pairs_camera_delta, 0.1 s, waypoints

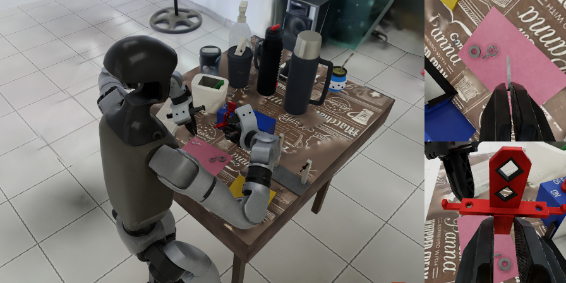R 41 -38 1041, -57 -31 76, 81 -35 47, 14. L -56 -26 1101, 35 83 43, -94 32 15, 2. Camera 864, 0 -70 -71

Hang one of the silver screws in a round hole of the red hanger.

R: position x=+0 y=+0 z=+0 rotation rx=-0.4 ry=+0.4 rz=+0.1 grip=-14 | L: position x=+4 y=-16 z=-14 rotation rx=+7.1 ry=+10.8 rz=+2.4 grip=-2
